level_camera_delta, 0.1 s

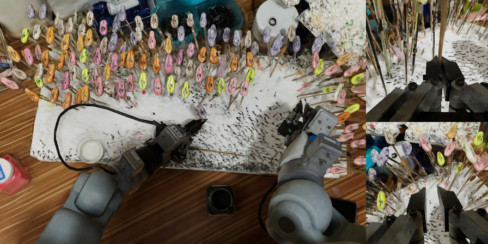R 243 963 284, 21 62 76, 89 21 -41, 14. L 47 1073 280, 73 33 60, 64 0 -77, 3. Camera 1210, 0 97 25, 100 0 0

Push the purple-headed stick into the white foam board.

R520509502501512502501 L500500500500500500497
